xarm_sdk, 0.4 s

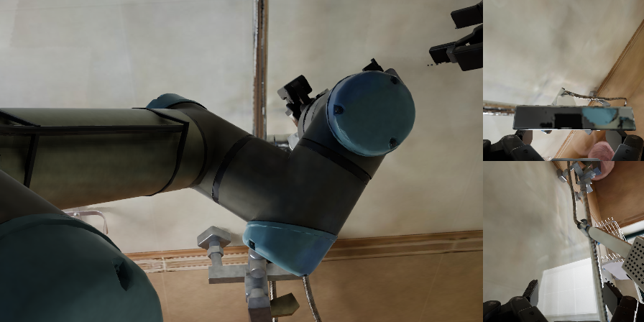R 461 -265 537, 47 62 -63, -80 60 0, 75. L 396 -93 442, 62 0 -79, -68 -50 -53, 82. Camera -242 69 1167, 64 -7 -76, -11 -99 0
right.set_servo_cartesian([460.8, -265.4, 536.9, -180.0, 51.3, -126.9])
right.set_gripper_position(724)
left.set_servo_cartesian([396.2, -92.6, 441.7, -145.8, -18.1, -65.6])
left.set_gripper_position(797)

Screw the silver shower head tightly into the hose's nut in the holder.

right.set_servo_cartesian([460.8, -265.5, 537.2, -179.9, 51.3, -126.9])
right.set_gripper_position(726)
left.set_servo_cartesian([400.2, -92.8, 436.6, -145.8, -18.1, -65.6])
left.set_gripper_position(409)
